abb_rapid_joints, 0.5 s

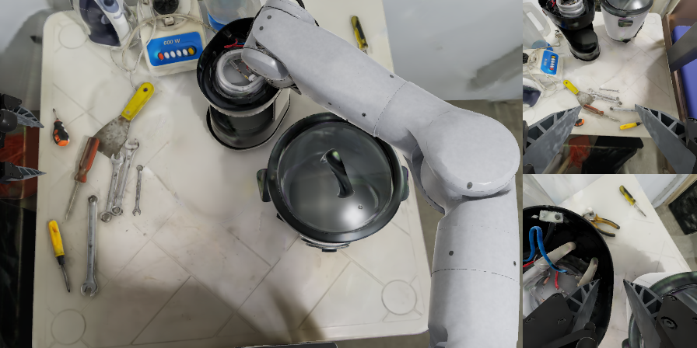R joints -6 -75 -6 -63 164 9 -79, 547 -63 226, 19 -11 -98, -51 -86 0, 34. L joints 137 33 -105 -73 -60 -13 -68, 415 365 298, 4 -47 -88, -100 -8 0, 82. Camera 95 10 1150, 29 -2 -96, -6 -100 0
T_ROB_R: MoveAbsJ [-5.8,-74.5,-5.8,-62.5,164.0,9.3,-78.6], vmax, fine, tool0;
T_ROB_R: g_MoveTo 34.4;
T_ROB_L: MoveAbsJ [136.6,32.8,-105.0,-73.3,-59.7,-13.4,-68.4], vmax, fine, tool0;
T_ROB_L: g_MoveTo 81.7;

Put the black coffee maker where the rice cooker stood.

T_ROB_R: MoveAbsJ [-5.8,-74.4,-5.8,-62.7,163.6,9.0,-78.2], vmax, fine, tool0;
T_ROB_R: g_MoveTo 0.0;
T_ROB_L: g_MoveTo 82.5;
